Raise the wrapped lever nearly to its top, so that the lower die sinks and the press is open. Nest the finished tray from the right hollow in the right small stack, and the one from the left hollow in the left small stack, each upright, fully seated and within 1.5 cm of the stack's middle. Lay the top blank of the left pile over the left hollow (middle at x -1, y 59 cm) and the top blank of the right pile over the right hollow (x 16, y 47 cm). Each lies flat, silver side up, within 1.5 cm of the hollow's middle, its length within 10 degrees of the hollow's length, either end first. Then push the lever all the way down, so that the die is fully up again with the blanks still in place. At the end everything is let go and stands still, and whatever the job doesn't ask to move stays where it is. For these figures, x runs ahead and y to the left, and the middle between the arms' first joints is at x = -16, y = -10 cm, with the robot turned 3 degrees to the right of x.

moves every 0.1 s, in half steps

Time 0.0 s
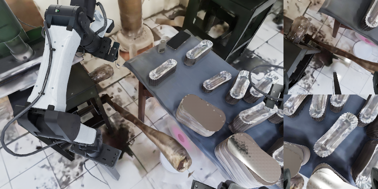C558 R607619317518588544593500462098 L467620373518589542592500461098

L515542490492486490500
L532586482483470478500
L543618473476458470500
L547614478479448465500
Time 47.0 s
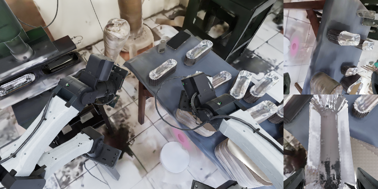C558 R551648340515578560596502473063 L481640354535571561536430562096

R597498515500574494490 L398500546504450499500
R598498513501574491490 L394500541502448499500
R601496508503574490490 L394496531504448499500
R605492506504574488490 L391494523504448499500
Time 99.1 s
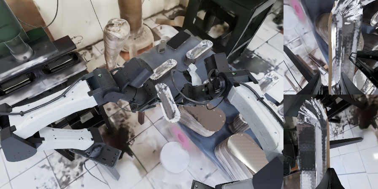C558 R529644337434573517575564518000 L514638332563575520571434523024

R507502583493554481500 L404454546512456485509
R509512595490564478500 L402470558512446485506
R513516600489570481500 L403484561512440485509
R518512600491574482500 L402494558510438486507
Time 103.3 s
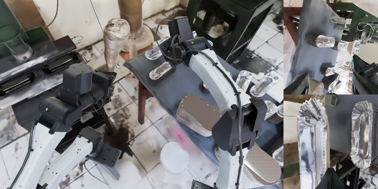C558 R526638392482573566550565442000 L476629350543550576524413544049

R521522509499508492500
R520522508497508492500
R526552512497508492500
R532582516499508492500
R535610519499506492500
R535602521502506495500
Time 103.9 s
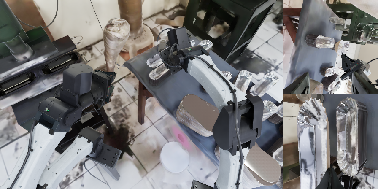C558 R529652391485577562550560438000 L476628350542550576524413544049

R527576528511504496500
R522566530514502497500
R516558526512500498500
R515552522509500497500
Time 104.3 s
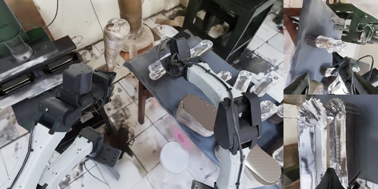C558 R531662393484575564550562439000 L476628350542550576524413544049

R514546520507502495500
R512550515504502494500
R512556510502502495500
R514560508500502494500
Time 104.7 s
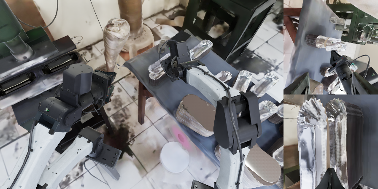C558 R531665394483573566549564441000 L476628350542550576524413544049

R515550507500502494500
R515540507500504494500
R515532505500504494500
R517532505500504494500
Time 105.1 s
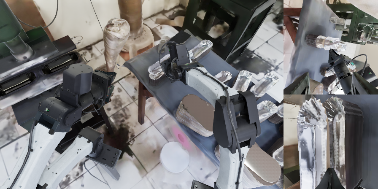C558 R531667395483572567549565442000 L476628350542550576524413544049

R516532503497504492500
R517534500497504492500
R517534500497504492500
R517534500497504492500
R517532500497504492500
R516532503497504492500
R518532502497504492500
R516532503497504492500
R518532502497504492500
R518532502497504492500
R518532502497504492500
R515532501497504492500
R516532503497504492500
R515530501497504492500
